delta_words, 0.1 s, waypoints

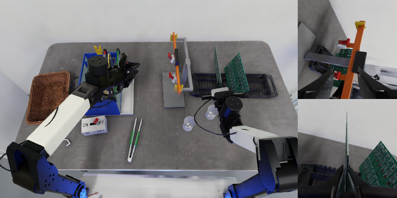R 301 704 457, 8 14 99, 97 -24 -4, 2. L -59 584 453, 67 37 64, 27 -93 26, 31. Camera 870, -2 88 48, 100 2 0

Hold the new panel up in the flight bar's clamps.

R left 15 up 51 near 9 tipnear 1 close 2 L right 0 tipaway 0 open 1
